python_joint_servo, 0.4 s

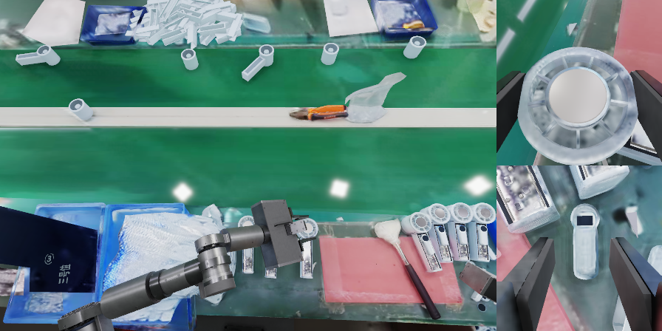R joints 96 -49 -70 -107 34 98 20, 375 -625 47, 38 -18 -91, -45 -90 -1, 28. L joints -112 -110 154 -77 -16 53 6, 464 -197 74, 24 -73 -64, -96 -29 -2, 51. Camera 343 -87 794, 38 7 -92, 6 -100 -6
right.servo_j([1.672, -0.853, -1.230, -1.863, 0.592, 1.708, 0.343])
right.gripper.move(0.028)
left.servo_j([-1.963, -1.912, 2.688, -1.340, -0.284, 0.930, 0.105])
left.gripper.move(0.051)

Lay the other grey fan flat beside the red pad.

right.servo_j([1.623, -0.867, -1.242, -1.813, 0.580, 1.616, 0.316])
right.gripper.move(0.024)
left.servo_j([-1.940, -1.904, 2.687, -1.327, -0.271, 0.887, 0.113])
left.gripper.move(0.015)
